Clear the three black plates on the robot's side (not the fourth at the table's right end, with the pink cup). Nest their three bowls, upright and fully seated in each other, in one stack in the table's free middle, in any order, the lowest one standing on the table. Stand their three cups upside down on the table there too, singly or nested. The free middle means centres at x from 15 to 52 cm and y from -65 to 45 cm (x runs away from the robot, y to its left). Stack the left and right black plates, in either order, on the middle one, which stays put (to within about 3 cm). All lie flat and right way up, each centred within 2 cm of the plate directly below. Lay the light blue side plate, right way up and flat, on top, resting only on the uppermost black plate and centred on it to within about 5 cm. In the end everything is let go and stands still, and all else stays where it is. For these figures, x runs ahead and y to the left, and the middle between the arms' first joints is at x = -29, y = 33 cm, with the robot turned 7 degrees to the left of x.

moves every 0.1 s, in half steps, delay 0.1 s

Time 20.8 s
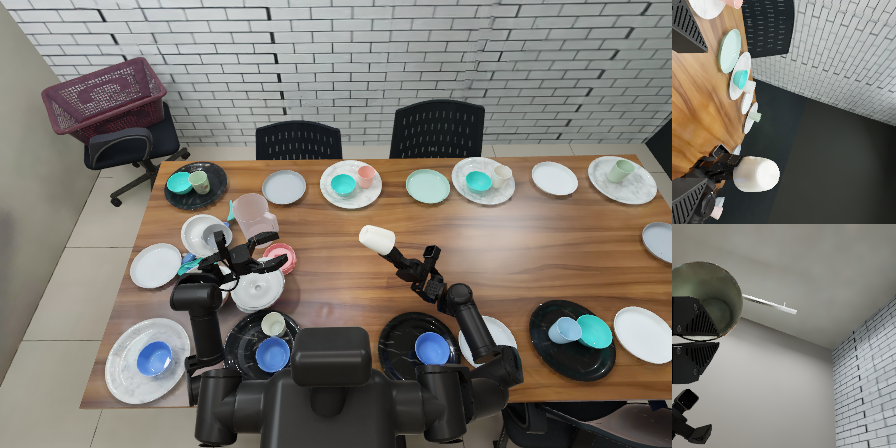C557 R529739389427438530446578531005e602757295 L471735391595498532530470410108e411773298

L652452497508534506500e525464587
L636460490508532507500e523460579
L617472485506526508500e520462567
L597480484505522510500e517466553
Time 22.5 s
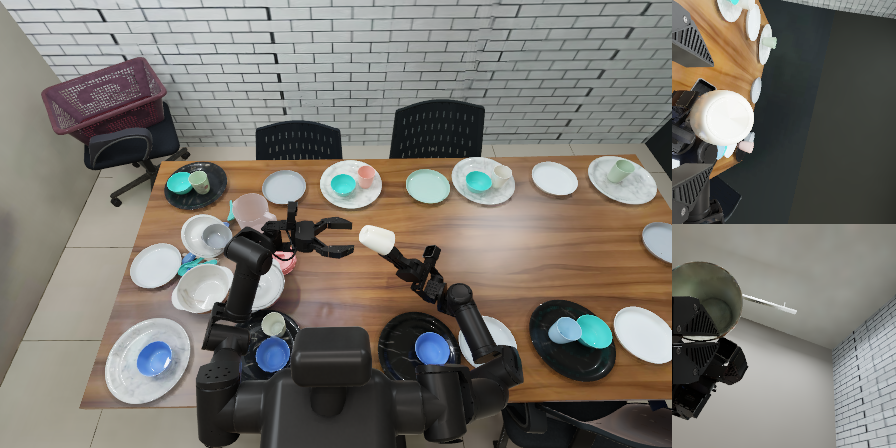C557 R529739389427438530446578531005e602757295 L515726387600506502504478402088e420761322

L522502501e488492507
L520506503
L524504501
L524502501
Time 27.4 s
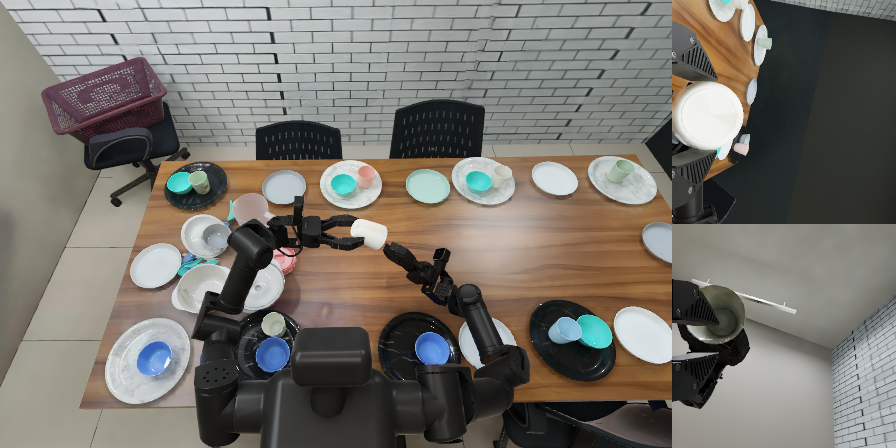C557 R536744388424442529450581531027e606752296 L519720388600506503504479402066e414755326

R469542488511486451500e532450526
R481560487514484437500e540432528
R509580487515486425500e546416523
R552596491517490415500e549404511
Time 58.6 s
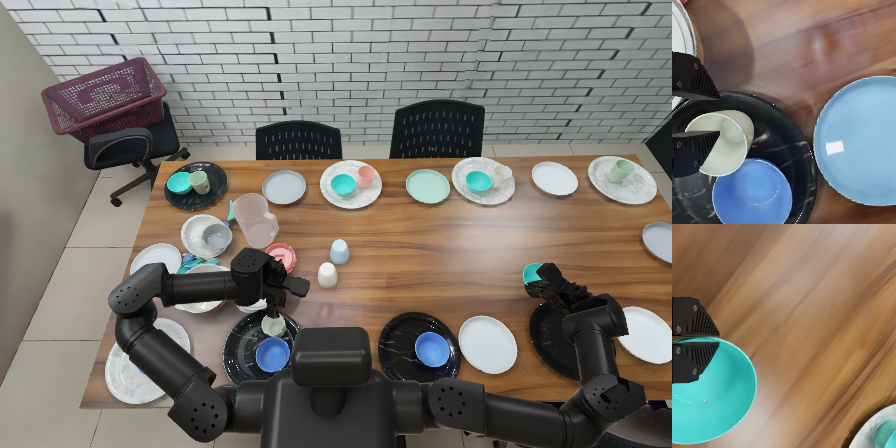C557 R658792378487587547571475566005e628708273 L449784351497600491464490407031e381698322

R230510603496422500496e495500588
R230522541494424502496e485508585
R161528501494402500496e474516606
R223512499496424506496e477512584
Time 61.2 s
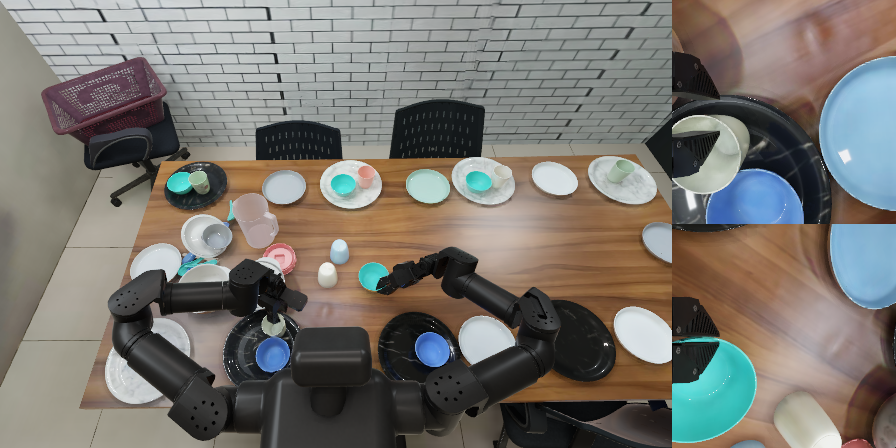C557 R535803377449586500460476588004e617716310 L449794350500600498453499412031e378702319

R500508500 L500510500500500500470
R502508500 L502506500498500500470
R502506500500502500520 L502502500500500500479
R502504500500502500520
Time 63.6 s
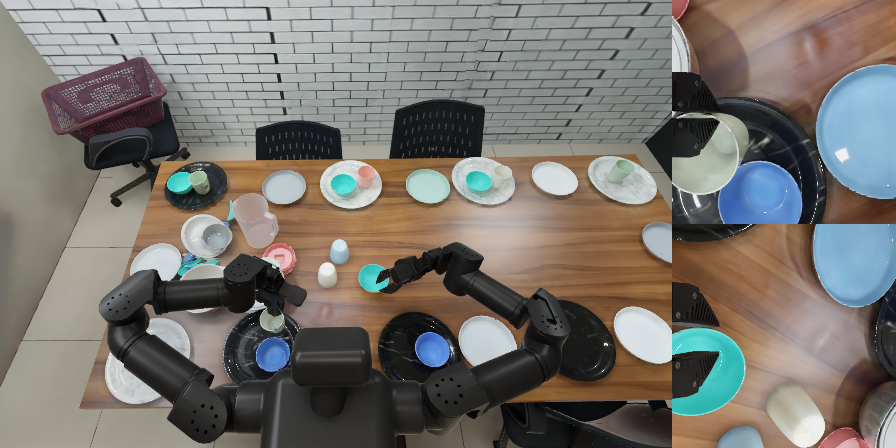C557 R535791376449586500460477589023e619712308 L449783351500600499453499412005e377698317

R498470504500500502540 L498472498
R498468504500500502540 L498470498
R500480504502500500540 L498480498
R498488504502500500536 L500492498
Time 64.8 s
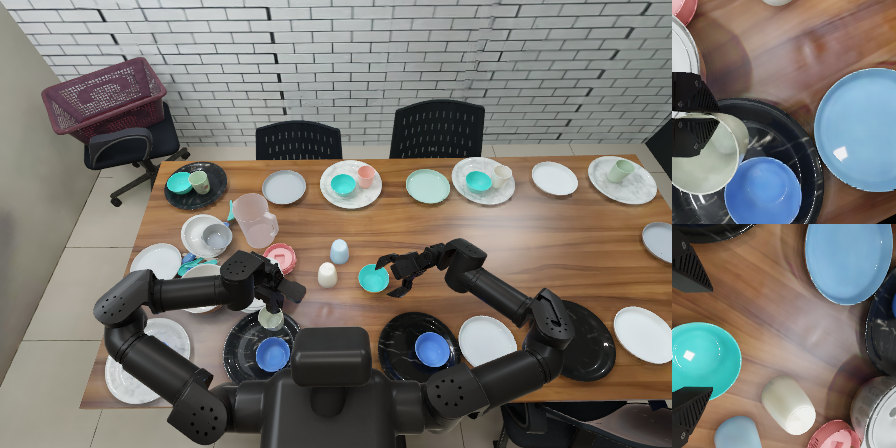C557 R535786377449586500460476588087e620711307 L449778351500600498453499412005e377696316

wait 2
L504500502e500502500
L517502509502504492496e498508500
L533504520505508484496e494516494
L546504529509508475496e490526493
L560500536512510467496e487532491
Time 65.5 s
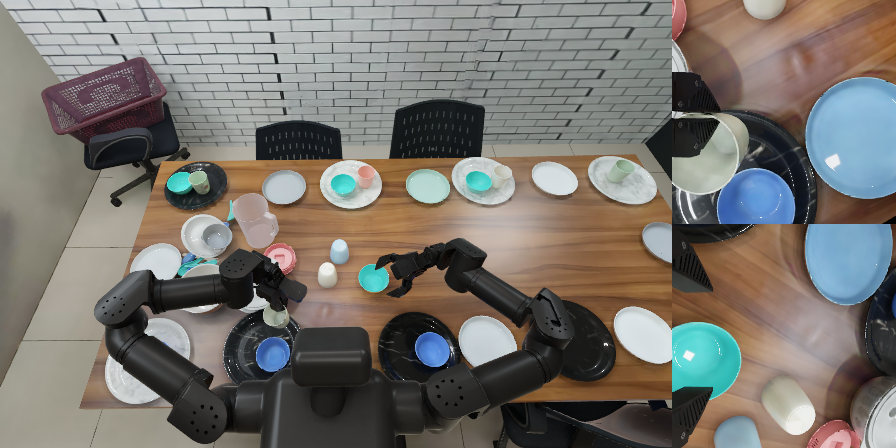C557 R535786377449586499460476588087e620711307 L456778354511599502448508415005e376699316

L569494542514510461496e487538487
L573484548515508457496e487540485
L573472550517508453496e485542481
L569458552519506449496e485542477
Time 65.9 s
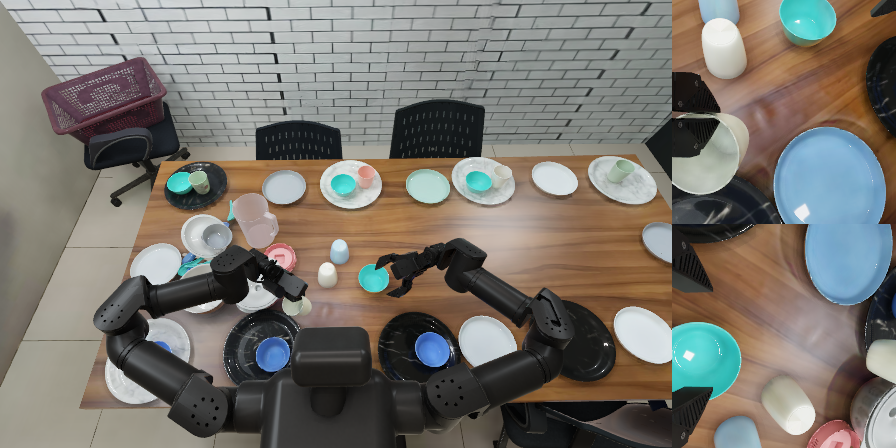C557 R535786377449586499460476588087e620711307 L472773364542590512448534422005e373706313

L559444554521502447496e482542473
L545434553523500447496e482538469
L529424550523498447496e484534467
L511418545521496449496e484530465
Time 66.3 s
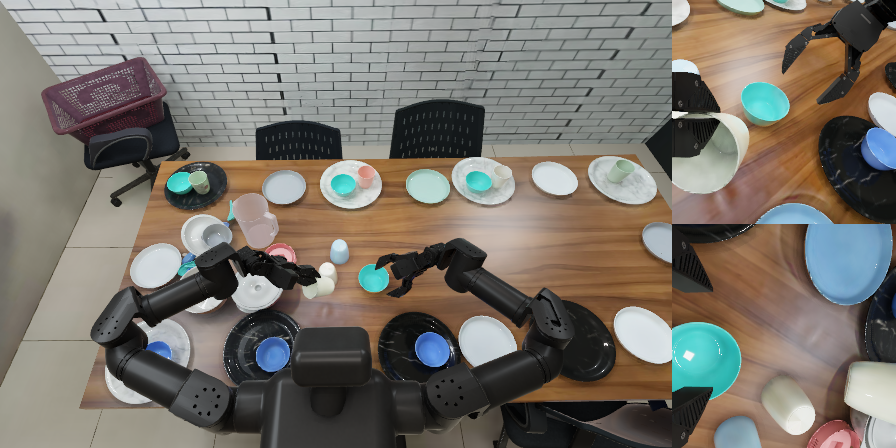C557 R535786377449586499460476588087e620711307 L484758374573563524467565432005e370714307

L495414542521494451496e486526465
L482414535519494453496e486522467
L472420528518494459496e488516469
L463428522516494465496e490512471
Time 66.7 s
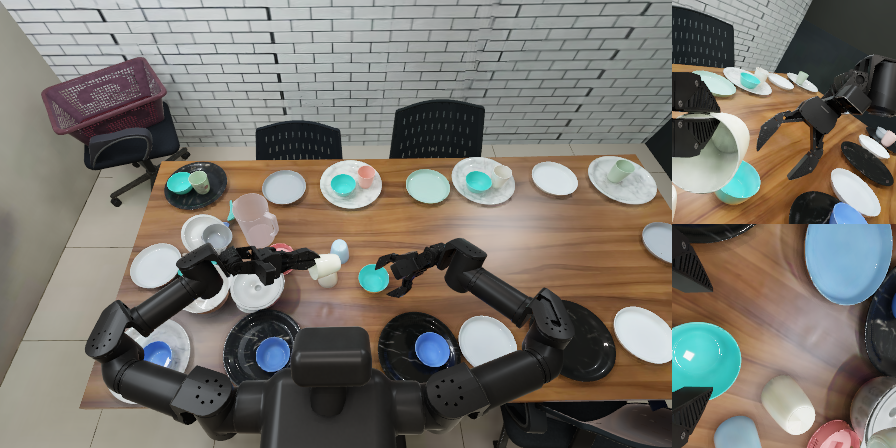C557 R535786377449586499460476588087e620711307 L482739381589530534494582443005e367718301

L463436516514494469496e490508475
L465448512513494475496e493504478
L470464506509496481496e495502484
L480480505503496490496e497502490
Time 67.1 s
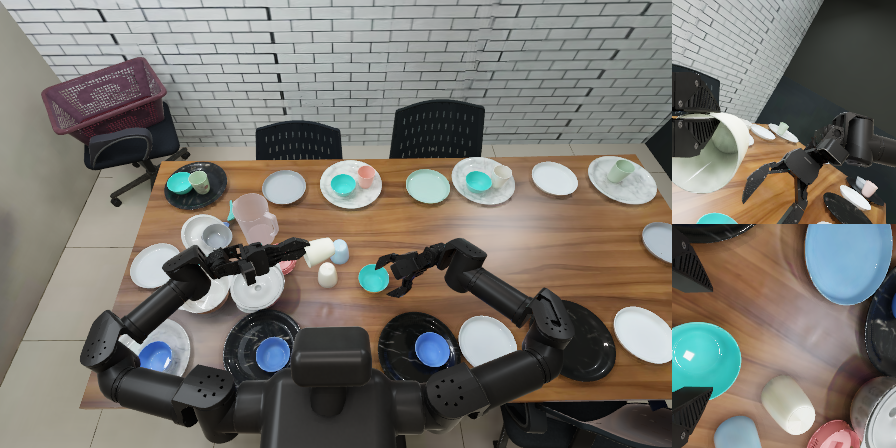C557 R535786377449586499460476588087e620711307 L476727382592509538512586451005e366719297

L490496505e498502496
L496500502
hold
hold
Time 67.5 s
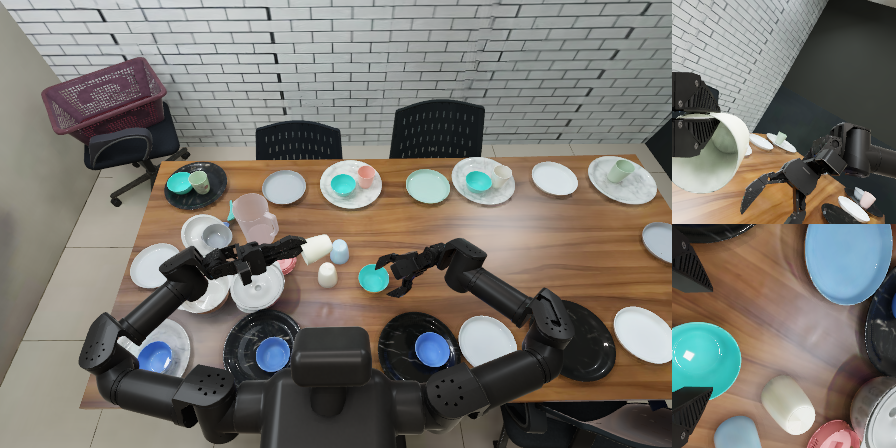C557 R535786377449586499460476588087e619711308 L475726383591508540513586451005e365719296

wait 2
R494498500498502502500e498502502
R478494503492504506500e493508510
R456488505483508515500e483518525
R432480504471510524500e476530536
R414472503464512530500e467542542
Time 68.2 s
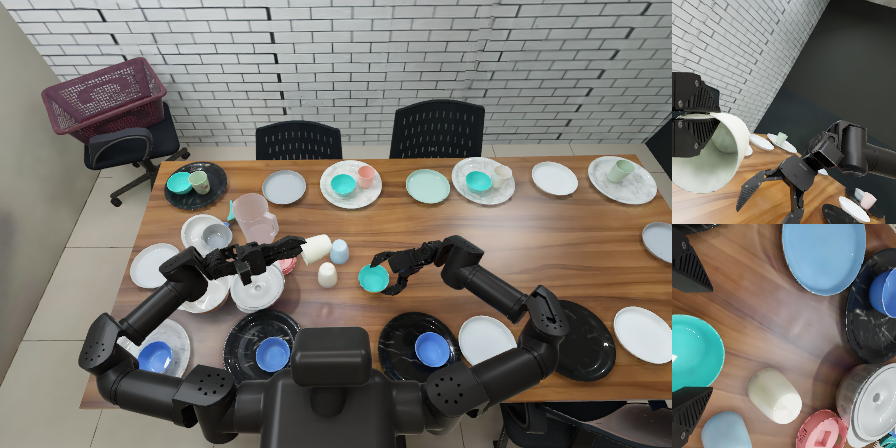C557 R526782377439579492466484593087e616715312 L475726383591508540513586451005e365719295

R396460500456514539500e460554540
R388446497449514547500e454566537
R390432497443514556500e450576529
R402418500438514562500e447584519
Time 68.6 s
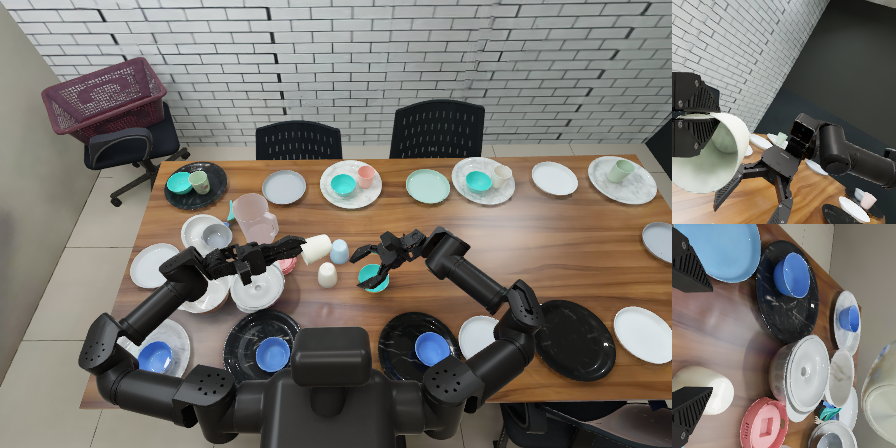C557 R503769377415547475477509597087e607727319 L475726383591508540513586451005e365719295

R424410507436512564500e444588509
R451406517438512566500e446586497
R480412525440510566500e449582487
R506428532448510561500e455572481
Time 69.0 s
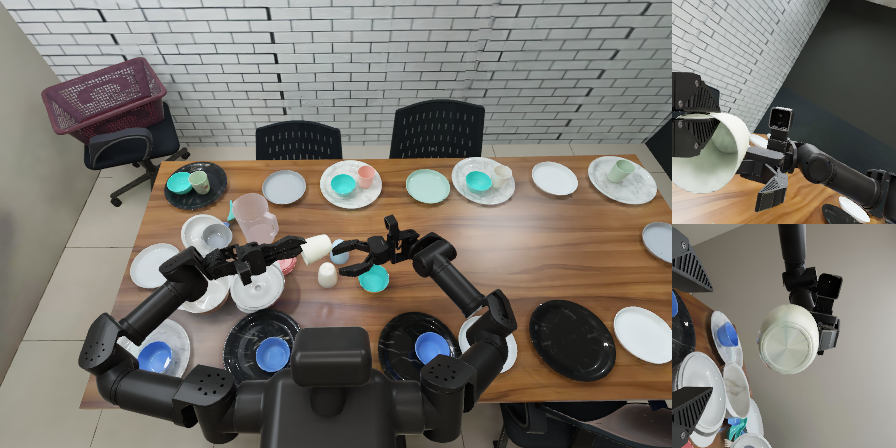C557 R492748380404490473471540587087e597742320 L475726383591508540513586451005e365719295

R520446535457510551500e463560478
R526466526466508538500e473544480
R519482517479504523500e483526487
R508498506493502508500e492512494
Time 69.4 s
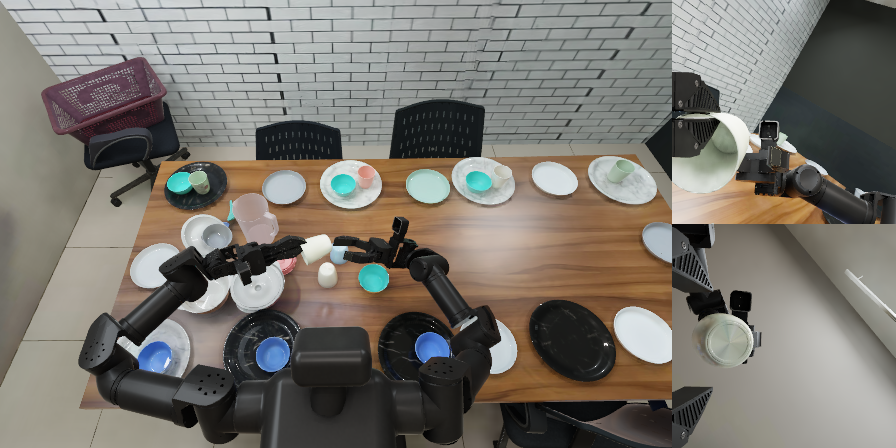C557 R496739385411458484462550578087e591752317 L475726383591508540513586451005e365719295

hold
hold
hold
hold
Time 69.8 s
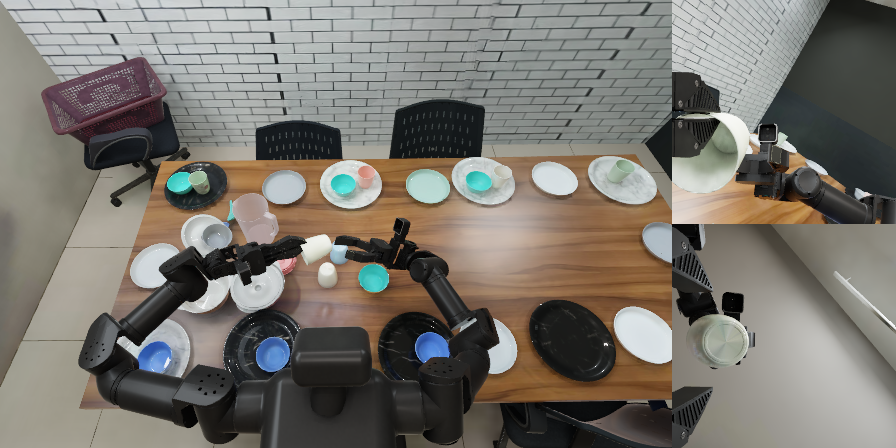C557 R497739386411457485462550578087e591753317 L475726383591508540513586451005e365719295

R494496498500498496500
R488490499500498492500
R488482497499500490500
R488482497499500488500
R486484497500498494500
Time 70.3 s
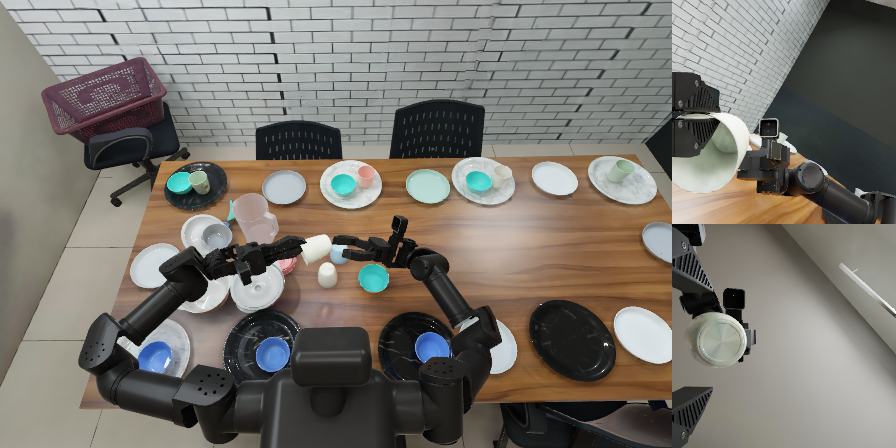C557 R494737385408463485466554577087e592751317 L475726383591508540513586451005e365719295

R484486495
R480490495
R478492493
R478492493
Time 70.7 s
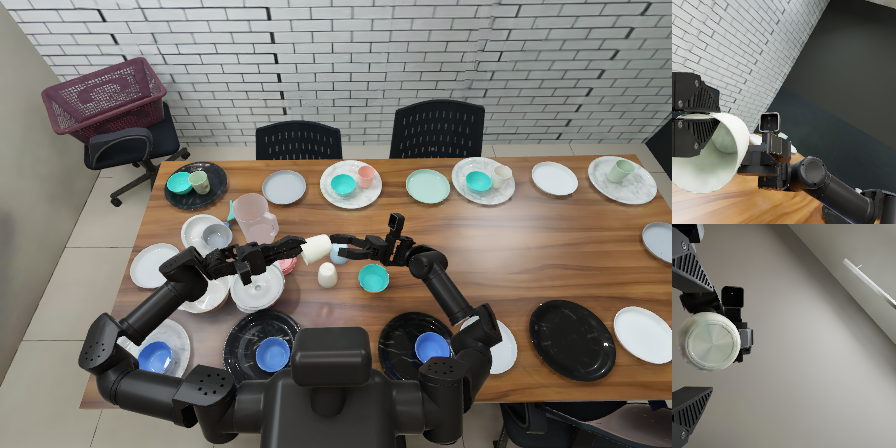C557 R490735385408463485466554577087e591751318 L475726383591508540513586451005e365719295

R478492493
R478492495
R478490495
R480490493
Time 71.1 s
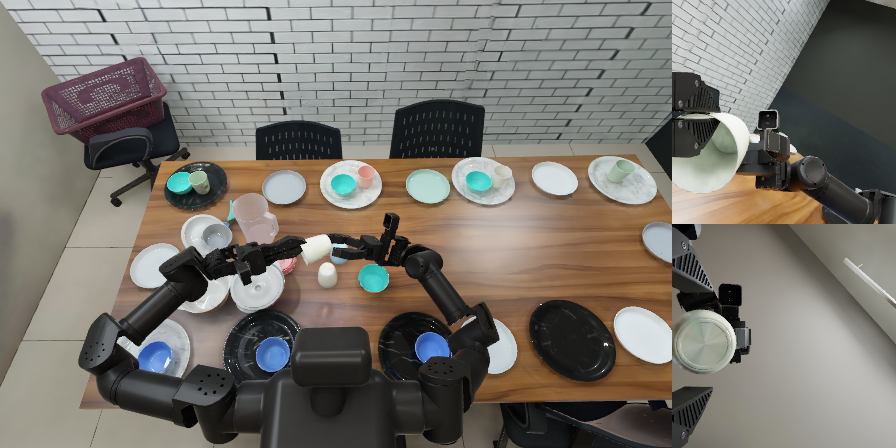C557 R486733384408463485466554577087e590751319 L475726383591508540513586451005e365719295

R480490493
R486494495500500500460
R494498496500500500460
R500500498500500500465
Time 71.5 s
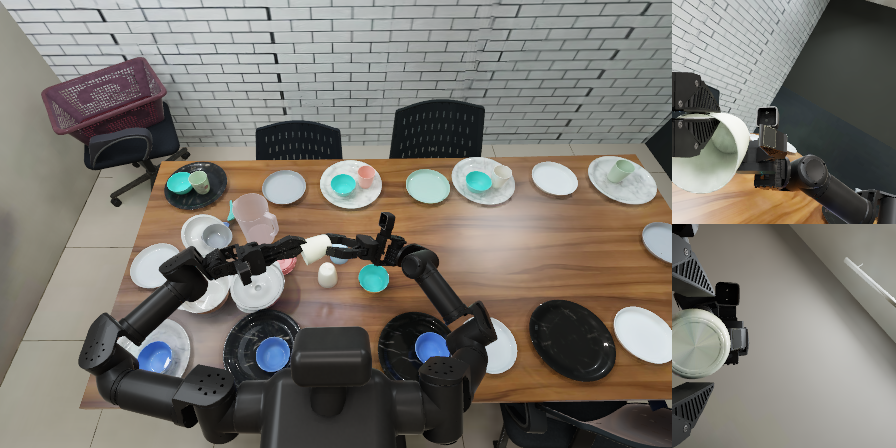C557 R483732384408463486466554577066e589752319 L475726383592508539514586451005e365719295

R500500496500498500479 L498504502
R500500496500498500479 L498504502
R500498496500498500479 L498504502
L498502502500500500524
L498502502500500500524
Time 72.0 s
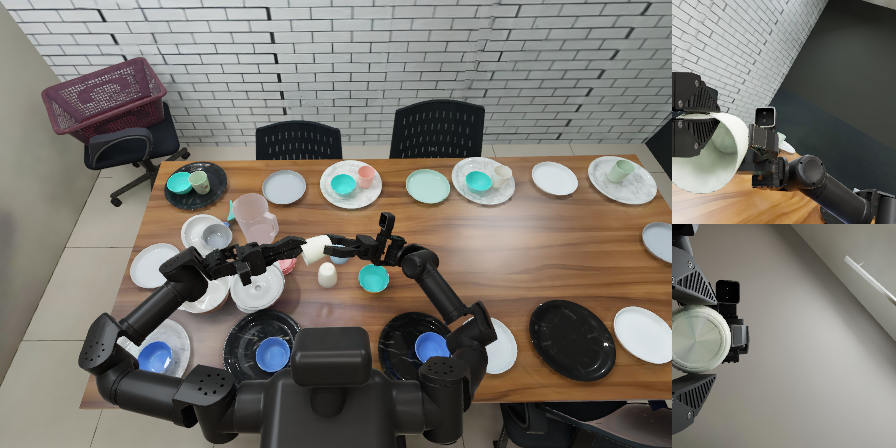C557 R484732383408463485466554577066e589752319 L475726383592508539514586451008e365719295

L498502502500500500520
L504500496500502500508
L504498496
L504498496
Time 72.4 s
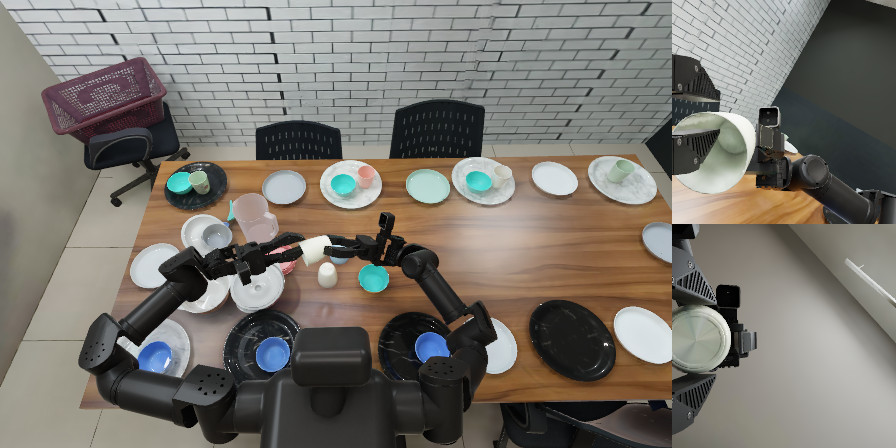C557 R483732383408463484465554577066e589752319 L474727383591508540514586451028e365719295

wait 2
R508502506 L492500494
R517500509 L483500491
R515500509 L484504497
R515498509 L484504497
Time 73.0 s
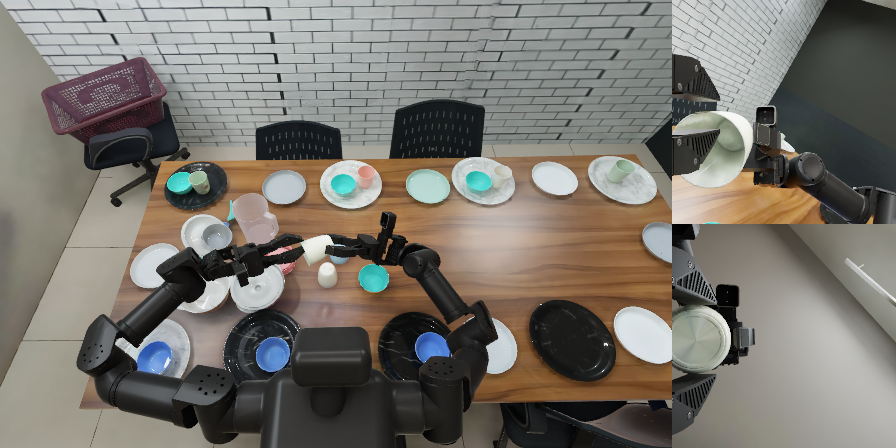C557 R485732384408463484466554577066e589751319 L473726382592508539513586451028e365719294

R517498509 L482504495
R519498511 L482504495
R517498509 L484504495
R515498509 L484502495
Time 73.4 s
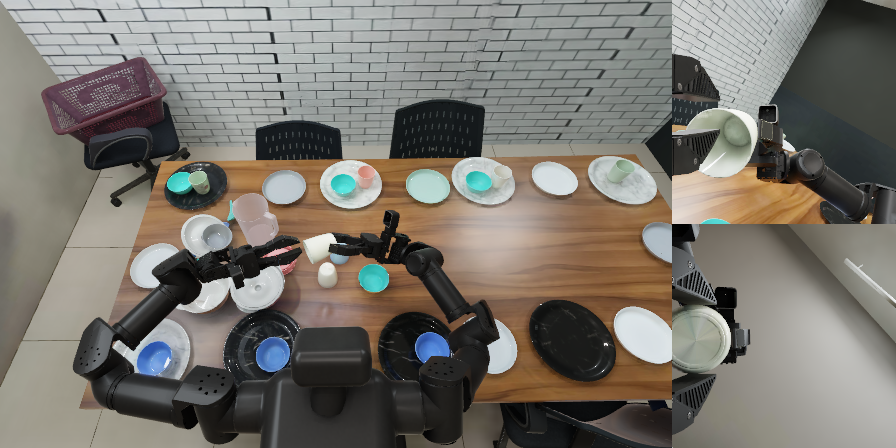C557 R488732385408463484465554577066e590750320 L470727380592508539513586451028e364718292

R515498509 L486502497
R513498509 L486504499
R508498506 L488504499
R504498504 L488504499
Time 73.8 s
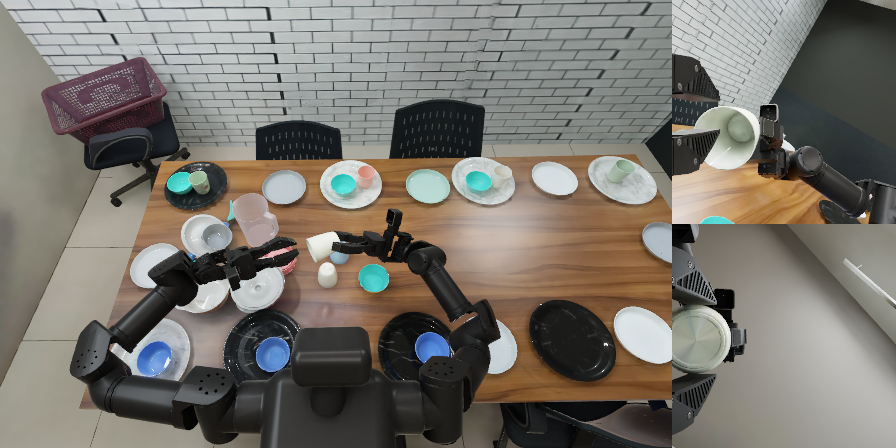C557 R490732386408463484465554577066e591749320 L468727379592508539513586451028e363717290

R504500502 L488502497
L488502499
L490504499
L492504500
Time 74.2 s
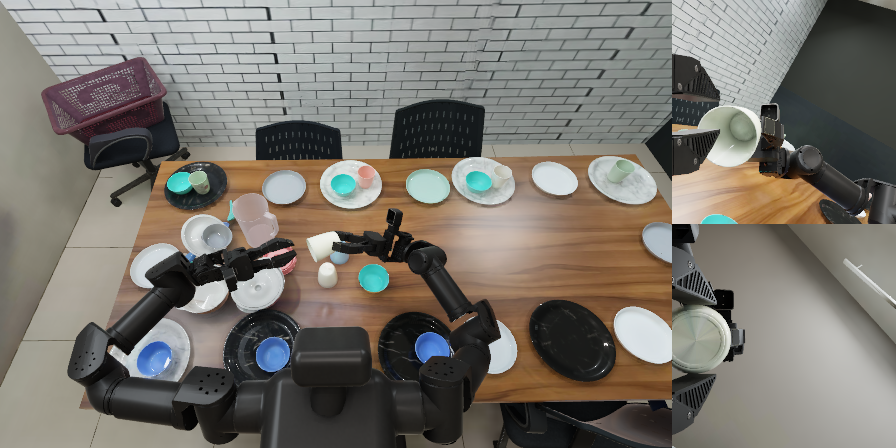C557 R490731386408463484465554577066e591749320 L466727378592508539513586451028e363717289

L492502500
R502490502 L494492500
R500480500 L496482502
R500482498 L498484502
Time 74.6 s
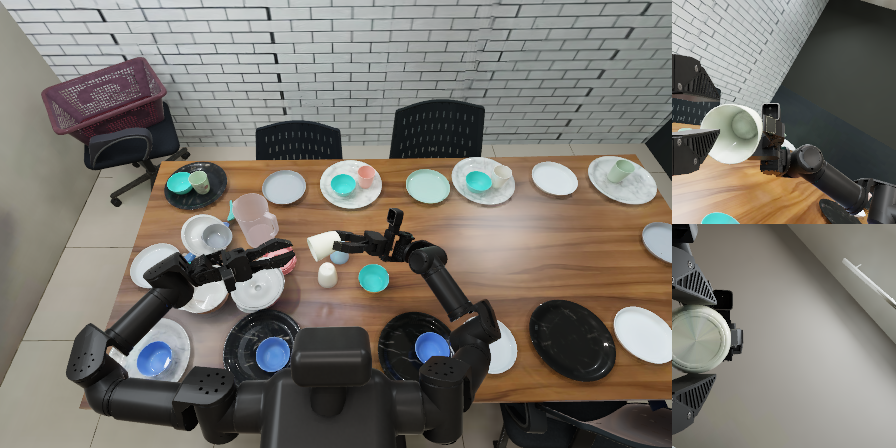C557 R490730387408463485466554577066e591749320 L466726378592508539513586450028e363716288

R498490498 L498490502
hold
hold
hold
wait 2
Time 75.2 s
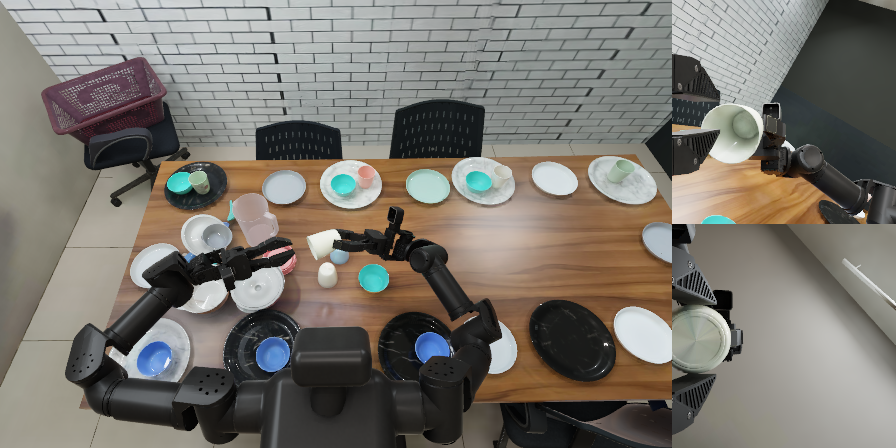C557 R490729387408463485466554577066e591749320 L465725378592508539513586451028e363716288

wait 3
L505510488502504504500e500500500
L521534453505518516500e500498502
L538572407510534533500e500498506
L538606373515548547500e503496510
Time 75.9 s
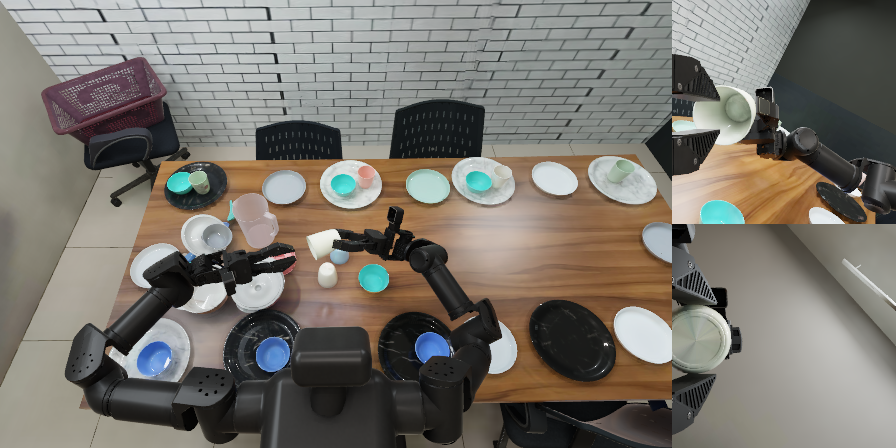C557 R490729387408463485466554577066e591749320 L469733369594519528495589454028e363715289

L521634348518558557500e503496512
L485654347522562567500e503492512
L445662357525564575500e503490512
L407656383527564577500e503490514
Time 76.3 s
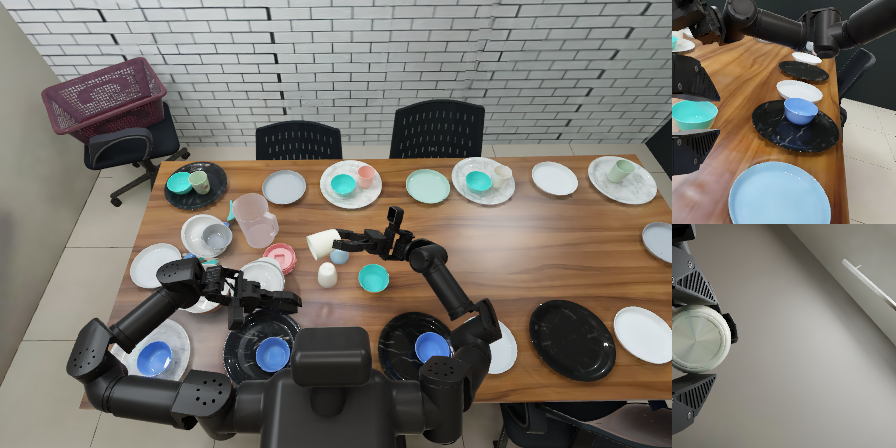C557 R490729387408463485466554577066e591749320 L465765338577563494437576483028e363714291

L381638415528560572500e503488514
L369610450528552568500e503488510
L376578477526544559500e502488508
L403550494521534543500e502490508
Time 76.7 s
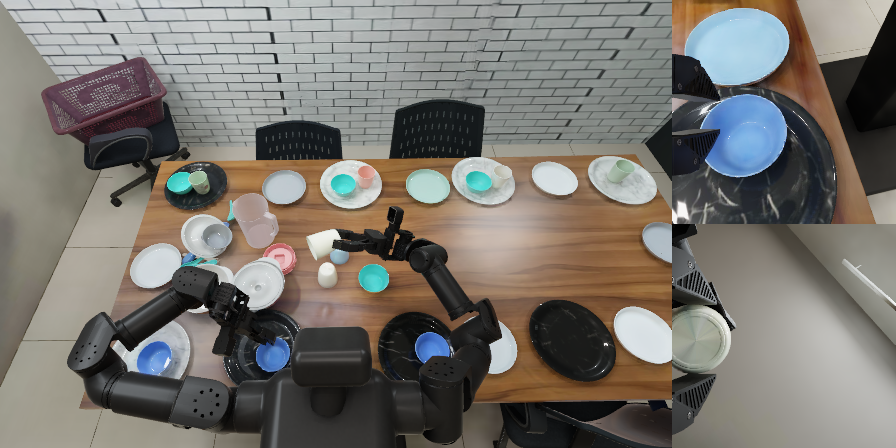C557 R490729387408463485466554577066e591749320 L438789326532594489410534526028e364712293

L442526500512518525500e500494504
L480508499503508510500e500498504
L496502500
hold
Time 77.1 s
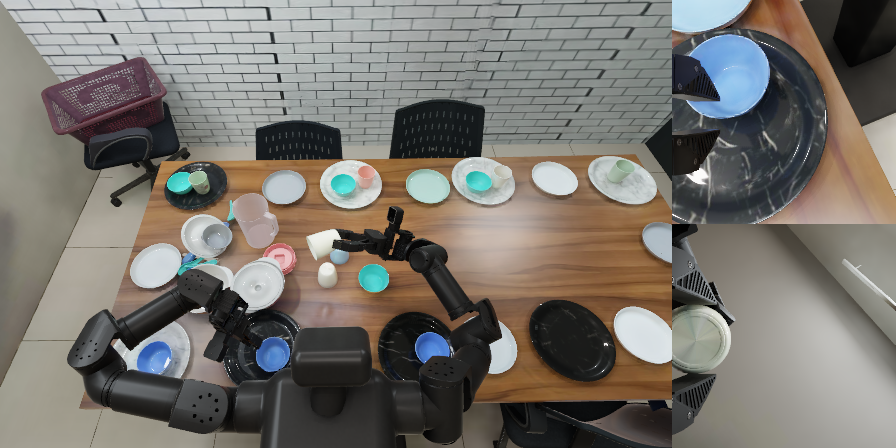C557 R490729387408463485466554577066e591749320 L431792326521598492409522535028e364711293

hold
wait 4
R506516506502504494490e506496498
R526558524505510478490e522486495
R561612550507520455490e541470489
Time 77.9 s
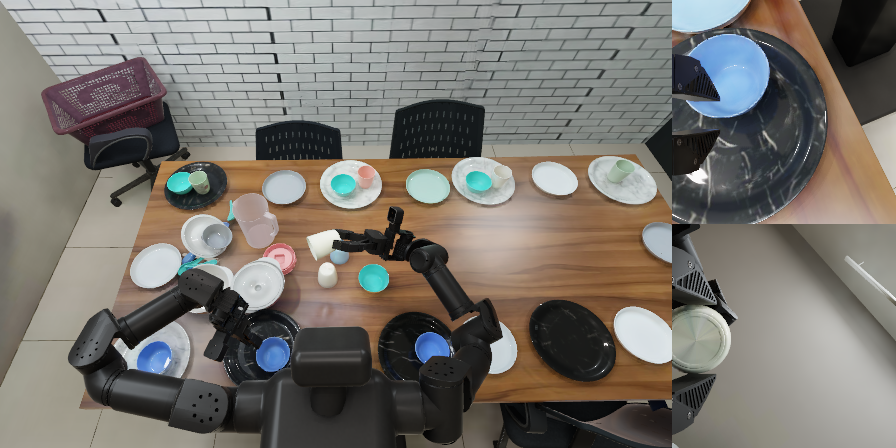C557 R491734388406470486471555579066e594746319 L431793326521598492409522535028e364711294

R611656573508528435490e559454484
R672680586509536421490e571440476
R736686590511540413490e576430465
R797672576510542407490e576424457
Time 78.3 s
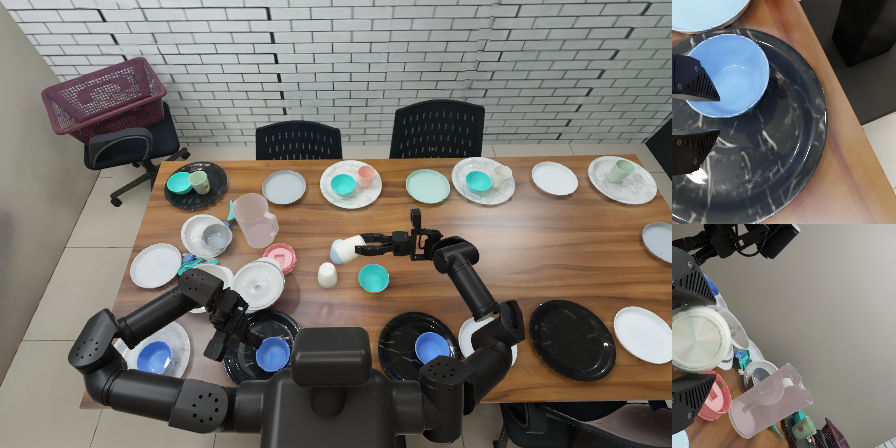C557 R524770404403524509521551584066e605737315 L431793326520598492409522535028e364711294

R691592540505526446490e544454471
R712568523503526448490e540454467
R797580510501532426490e547442455
R731544508501526448490e536454464
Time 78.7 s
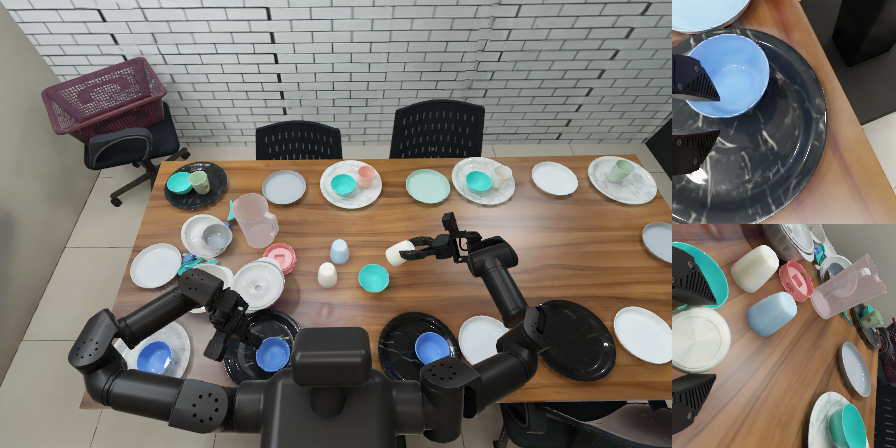C557 R577791411432567530559527576066e615726308 L431793326520598492409522535028e364711294

R704518490501522458490e528460466
R741518469499524446490e530458458
R756500460499528448490e529454454
R647492471500516470490e516472471
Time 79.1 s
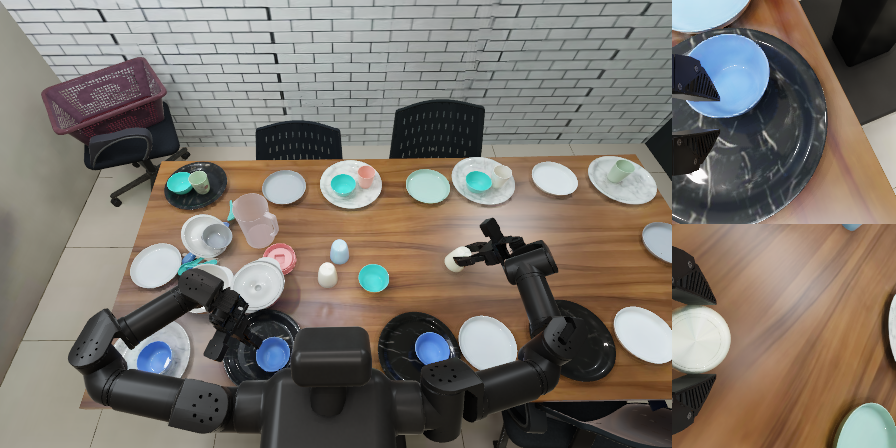C557 R622794407463585538576504565066e621718301 L431793326520598492409522535028e364711294

R557498484499506488490e505490490
R512500495
hold
hold
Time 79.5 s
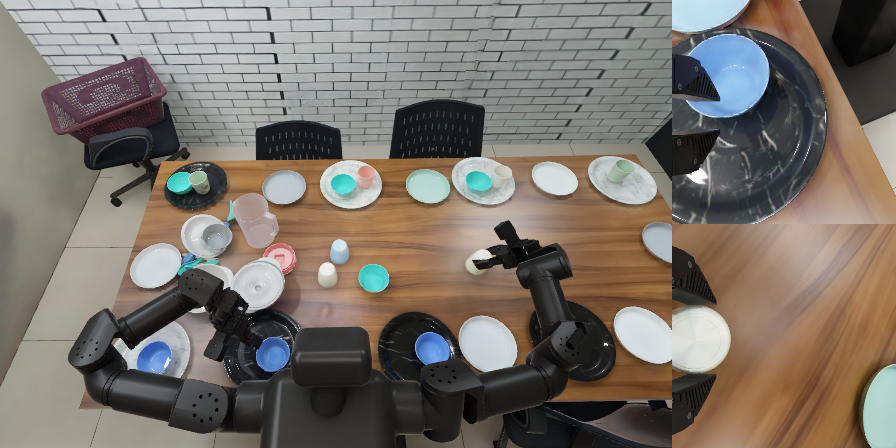C557 R629793405468586539578500563066e623716298 L431793326520598492409522535028e364711294

hold
R502510500 L502512498
R502522500 L502522496
R502528500 L502526494
R502532498 L504526494
R502524498 L504524494
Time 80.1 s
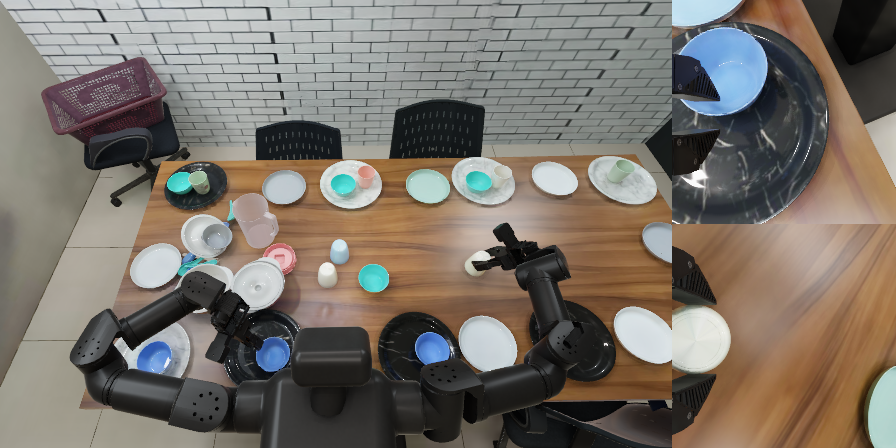C557 R629798405468586539578500563066e622717299 L431797326521598492409522535028e364712294

R502516498 L506524494
R502512500 L506524496
R502512498 L506522496
R502510498500500500524 L504518496
